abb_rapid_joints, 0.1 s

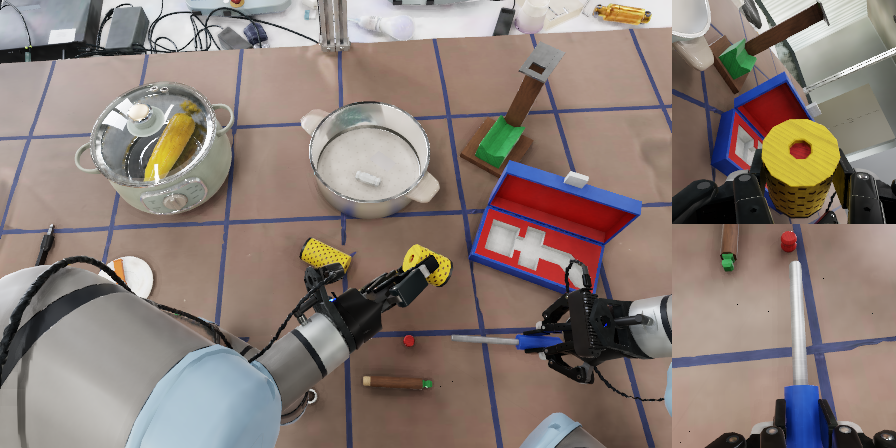R joints 46 -108 152 -113 -65 -134, 284 -311 53, 5 51 -86, 100 -9 0, 24. L joints -120 -131 -133 74 68 -61, 386 -122 168, 60 -78 -17, -24 -38 89, 46. Camera 174 -15 800, 41 3 -91, -2 -100 -5
T_ROB_R: MoveAbsJ [45.6,-108.3,151.8,-113.4,-65.2,-133.6], vmax, fine, tool0;
T_ROB_R: g_MoveTo 24.3;
T_ROB_L: MoveAbsJ [-120.2,-131.1,-132.9,74.0,67.9,-60.6], vmax, fine, tool0;
T_ROB_L: g_MoveTo 46.2;

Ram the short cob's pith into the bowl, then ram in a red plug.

T_ROB_R: MoveAbsJ [46.7,-103.5,154.0,-121.6,-66.5,-132.9], vmax, fine, tool0;
T_ROB_R: g_MoveTo 0.0;
T_ROB_L: g_MoveTo 5.9;
